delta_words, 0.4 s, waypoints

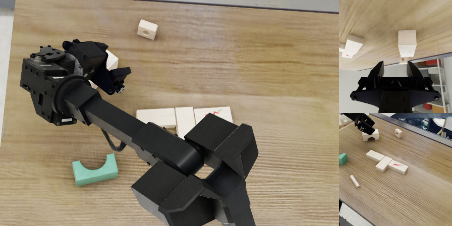R 16 676 373, 56 65 51, -69 3 72, 45. Camera 738, 14 90 40, 99 -15 0

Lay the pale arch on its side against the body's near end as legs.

R left 17 down 9 away 13 tipnear 2 ccw 8 tipleft 4 open 1
